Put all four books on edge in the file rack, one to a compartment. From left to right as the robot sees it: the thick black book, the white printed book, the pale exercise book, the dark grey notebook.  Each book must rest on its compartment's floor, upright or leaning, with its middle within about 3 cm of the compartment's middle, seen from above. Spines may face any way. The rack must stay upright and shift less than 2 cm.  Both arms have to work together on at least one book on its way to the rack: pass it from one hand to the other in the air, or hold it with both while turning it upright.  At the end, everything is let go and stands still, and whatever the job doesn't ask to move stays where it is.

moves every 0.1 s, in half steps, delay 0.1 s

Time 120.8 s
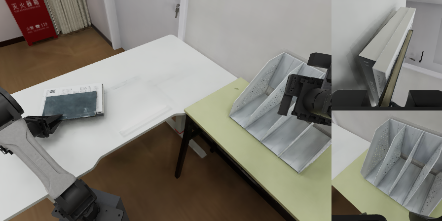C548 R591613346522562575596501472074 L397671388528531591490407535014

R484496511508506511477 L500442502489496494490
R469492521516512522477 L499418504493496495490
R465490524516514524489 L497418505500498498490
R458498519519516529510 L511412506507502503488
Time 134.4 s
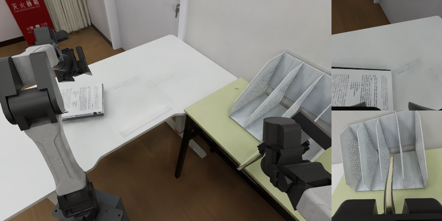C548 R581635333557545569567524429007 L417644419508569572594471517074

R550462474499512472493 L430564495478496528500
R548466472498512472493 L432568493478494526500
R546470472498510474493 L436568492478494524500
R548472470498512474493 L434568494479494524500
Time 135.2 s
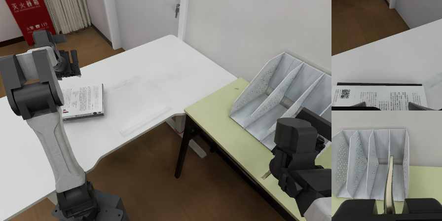C548 R590630328566538565569505428007 L401652427491569572597491521074

R529490479504514489493 L472558478479496507500
R527488481507514491493 L475562474477496506500
R527490481507514491493 L477564471476496504500
R525490482507514491493 L477562473476498504500
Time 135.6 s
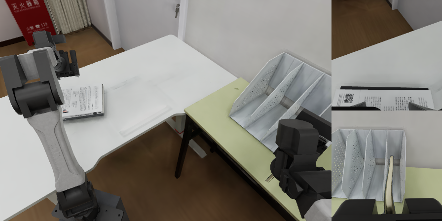C548 R592630326567537564569501427007 L398653429488569572598495521074

R525490482507514491493 L477562471476498504500
R524490484509512492493 L479560471476498504500
R522490484509512492493 L484556466478496502500
R518488487509512494493 L488552465478496502500
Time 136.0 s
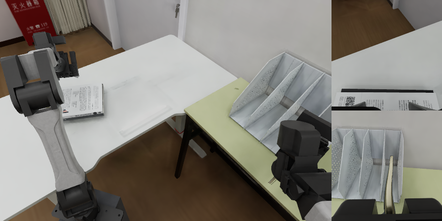C548 R593630325569537562568499426007 L396655430487569571598496521074

R515488492509510494493 L490550463478498502500
R515488492509510494493 L490552463478498500500
R515488492509510494493 L492552463478498500500
R513488492510510496493 L494548464478498500500
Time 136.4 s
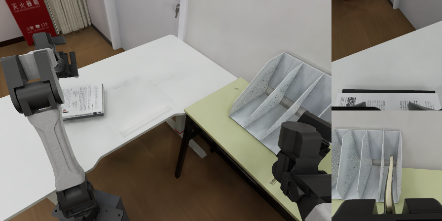C548 R594630324570536562567499426007 L395656430486569571598497522074

R509490494508508497493 L501540467482498499500
R506496497504506499493 L504524475486500498500
L506514485491500497500
L506508489495500497500
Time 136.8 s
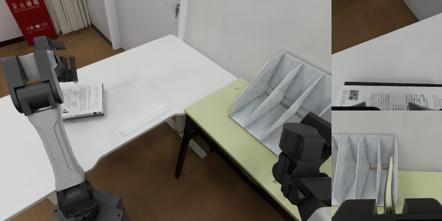C548 R595628323573532560564500423007 L394661427485574566597499523074

L505504495
hold
hold
hold
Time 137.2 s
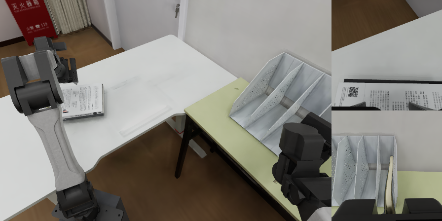C548 R596628323573532560563500423007 L394662426486575564597499523074

hold
hold
hold
hold
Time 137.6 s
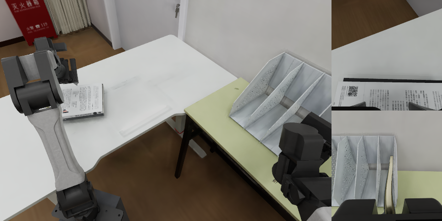C548 R595628323573532560563501423007 L394662425486576564597499523074

L498496502
L498496502
L498496502
L499496504
L499494504
L499494504
L499494504
R504484526505492495493 L497498521504500501500
R508468551513486492493 L494502537507498503500
R512450575522482488493 L492504552509498503500
R508446572524482488493 L492504550509498503500
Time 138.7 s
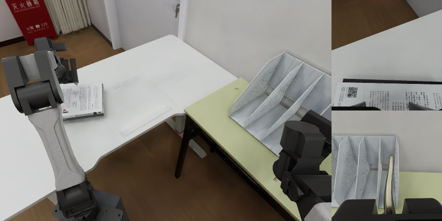C548 R597628326572531562565500424007 L394663427486575565597498524074

R521462568528478483493 L494508566511500504500
R538482563531476481493 L497508582515502506500
R545494554529478479493 L500506587517504505500
R548496557523480482493 L507522566513504504500
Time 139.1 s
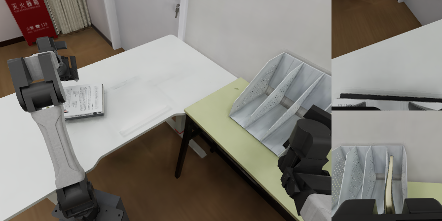C548 R601627333570523568569504428007 L391664434484572567597499525074

R547480567524482486493 L507534543509504503500
R542464562525486490493 L505534530505502503500
R547462563525488492493 L511538502498502500500
R551458567527488494493 L517538477491502497500
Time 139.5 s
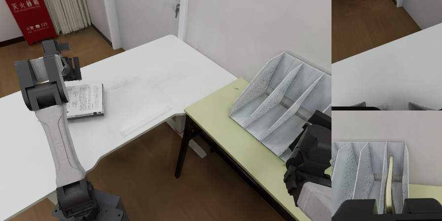C548 R611636339568521570572503430007 L391670441484569570597499524074

R547452563527490494493 L520534472491502497500
R552454560528492496493 L519528469491502497500
R558452559528494496493 L519522467491502495500
R560454555528496496493 L520526462487502496500
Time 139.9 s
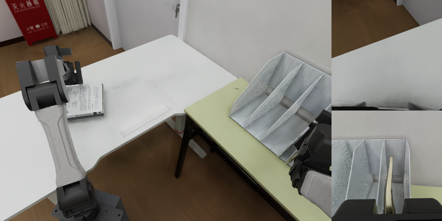C548 R619641345567523571572506431007 L392674439483569571597499523074

R561462551526498498493 L525530443483502495500
R561466551524498498493 L530534424481500493500
R563462553524500496493 L533536405478500491500
R558466547521500495493 L536540399476502490500
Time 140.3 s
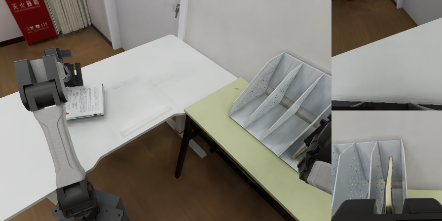C548 R629643349568521570570511429008 L393673435483567572597500523074

R538478534515500495493 L536544399474502488500
R520490523512498496493 L534550397472500488500
R508502515508498499493 L531556404468500487500
R504514510502498500493 L532562410461500484500
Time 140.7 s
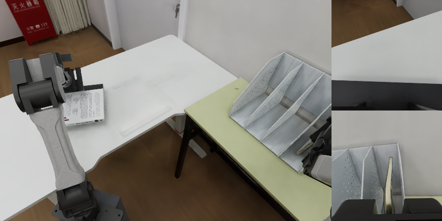C548 R635643353570518569568513428008 L396673427483568571597500524074

R501514508 L523556442461502484500
R501512504 L518550463459502484500
R498526498493498505520 L509542491461504486500
R497538492489500510520 L501532518468504489500
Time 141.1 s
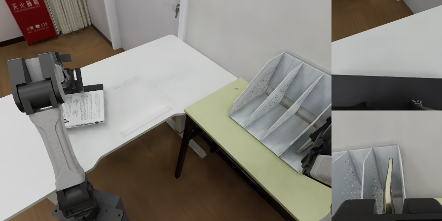C548 R635643354570516570568514428008 L397673426485573567597499524074

R487532480485500510519 L496516539476504492500
R475524470484502513500 L492504552485504494500
R472518466484502511500 L496504535487504496500
R462498453487504508500 L496508541489504498500
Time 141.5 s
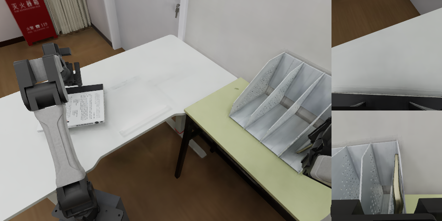C548 R634645352570520569568513427027 L393673435486577563597498524074

R453490445487504508500 L496518549492504499500
R456500452487504508500 L500524540494504499500
R450500451487502508500 L507536529494504499500
R443508446485502508500 L510544525494504499500
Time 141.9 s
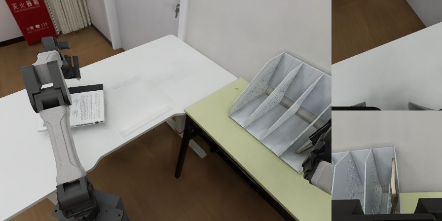C548 R629638346571519567566513426027 L389672444486575564597498524074

R436514441485502508500 L505540534498504500500
R437494451495498505500 L506536527500506502500
R446486464498496502500 L511530516500504502500
R451486471500494500500 L510522515
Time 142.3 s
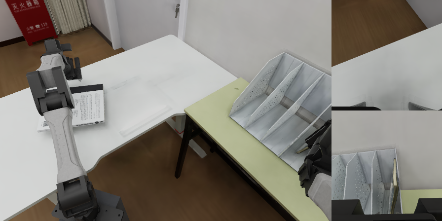C548 R621632340571518568567514427027 L388677448486575565597498523074

R464500479 L509516517503504504500
R477520485492498503500 L512522502500504502500
R490534487489500506500 L516522489498504502500
R490538489487500506500 L519522479496504501500
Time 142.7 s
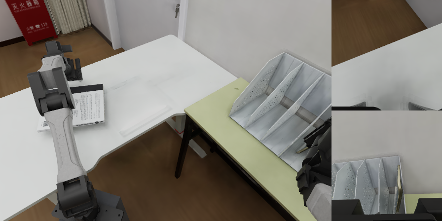C548 R616626338570512571569516429027 L388679449485574566597499523074

R492534491489500506500 L516494489
R492530491489500506500 L513482490498502500500
R493526493491498506500 L514486486
R495516495494498503500 L515490479493502497500
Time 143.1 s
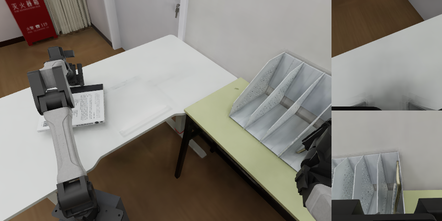C548 R616629337570516570568515429027 L389684447486575565597499522074

R496508499 L518492475491502497500
L520496471489502496500
R498494502 L519498469489502496500
R498492502 L517500469487502496500
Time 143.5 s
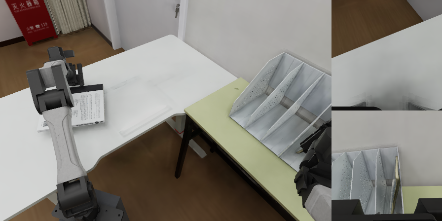C548 R615632336569519569568514428027 L389683446485574566598500522074

R498494502 L518502471487502496500
R498496502 L516504473487502494500
R498496502 L518504473487502494500
L518504473487502494500
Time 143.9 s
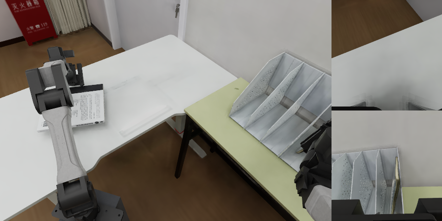C548 R615631336569519570568514428027 L389683446485574566598500522074

L518504473487502496500
L516504473487500496500
L514506475487500496500
L513512480489500496500
L510514484491500495500
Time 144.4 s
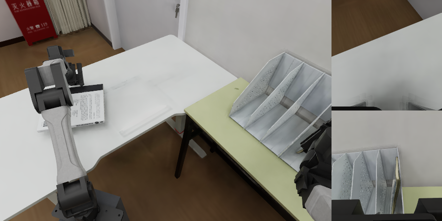C548 R615631336569519570568514428027 L390681444486575565598500522074

L510514486491500497500
L508514487493500497500
L511536468479496493500
L516560447466492487500
L516560447466490487500
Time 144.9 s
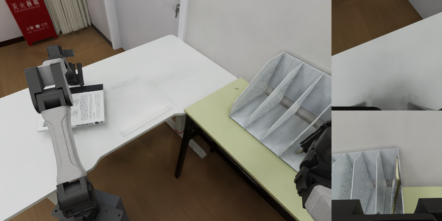C548 R615631337569519570568514428027 L390681444486576563598500522074

L511570440466486487500
L506578438466480487500
L504576426463476486500
L506574414459472484500
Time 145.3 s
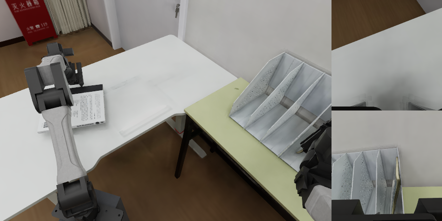C548 R615631337569519570568514428027 L391680441485580558597499525074

L511574405457472483500
L519574392452470479500
L525574377446466476500
L529574366443464473500
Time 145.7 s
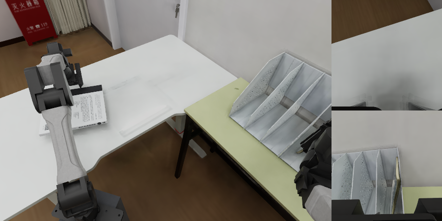C548 R615631337569519570568514428027 L390680438482583553594500533074

L534566361443460471500
L538560356444458468500
L542552358444456466500
L548546361446454464500
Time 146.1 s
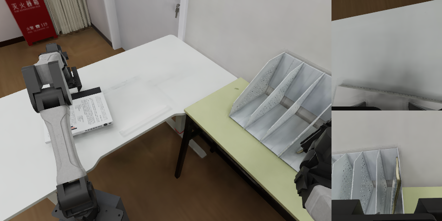C548 R615631337569518570568514428027 L390681427479590539588501547074

L554542370450454464500
L558538371451456461500
L557540390460456464500
L556544408466458467500
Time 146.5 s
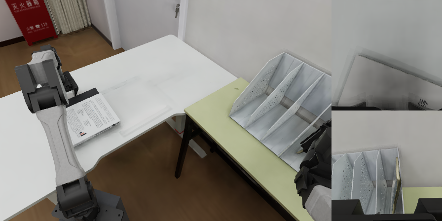C548 R615631337569518570568514428027 L390680415481595524576499565074

R479512483502504510531 L556542422473462472500
R458524466503510520531 L552534435482464477500
R444538454502512528519 L552532445489466480500
R437552463501510534500 L555528449491468483500
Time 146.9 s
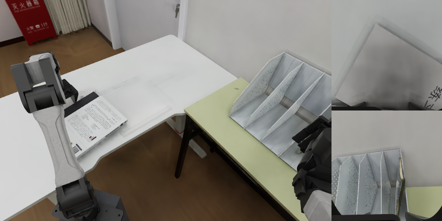C548 R610629336568516572569520431060 L394682405485598512563501577074

R432562479500506538500 L555526451494468485500
R431562489500502538500 L555526453494472485500
R430556495502500538500 L559526452494472485500
R431550497506500538500 L560524456496472486500
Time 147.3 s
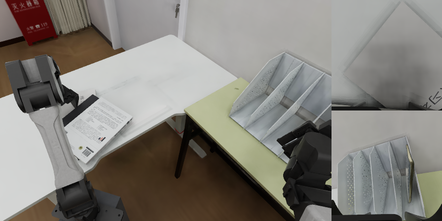C548 R597632335562522575567535435059 L398682397485598509550500586074

R433544499506500536500 L560524458496474486500
R431544501508500535500 L564524457494476487500
R432538503508500535500 L567522461494480487500
R434536505510500535500 L567522463494482487500
